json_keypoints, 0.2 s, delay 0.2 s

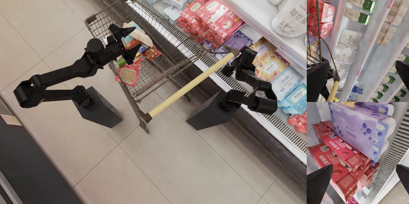R 287 -459 237, 76 -14 -64, -51 47 -72, 86. L 221 98 503, 61 -79 0, 28 21 94, 86. Camera -225 16 1149, 24 0 -97, 3 -100 1
{"right": {"points": [195.6, -442.1, 313.4, 313.9, -483.8, 275.0, 259.3, -434.0, 199.0]}, "left": {"points": [147.5, 192.9, 503.8, 235.7, 109.1, 552.8, 206.3, 86.9, 453.6]}}

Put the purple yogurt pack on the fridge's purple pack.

{"done": true}
